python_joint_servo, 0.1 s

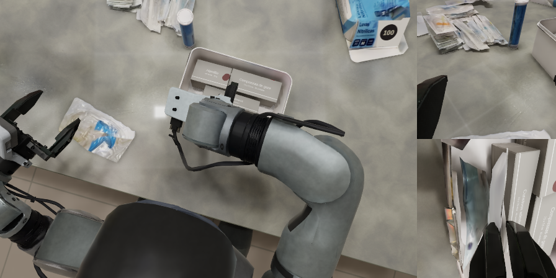R joints -127 -21 93 0 95 72 1, 257 13 116, 26 0 -97, 97 2 26, 6. L joints 11 18 79 -41 -23 51 -82, 158 289 172, 91 -32 -25, -32 -95 3, 82. Camera 157 4 695, 7 2 -100, 31 -95 0
right.servo_j([-2.211, -0.373, 1.619, 0.002, 1.663, 1.250, 0.022])
right.gripper.move(0.006)
left.servo_j([0.187, 0.319, 1.371, -0.718, -0.393, 0.887, -1.424])
left.gripper.move(0.082)

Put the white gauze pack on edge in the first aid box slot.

right.servo_j([-2.191, -0.357, 1.627, 0.001, 1.668, 1.244, -0.005])
right.gripper.move(0.000)
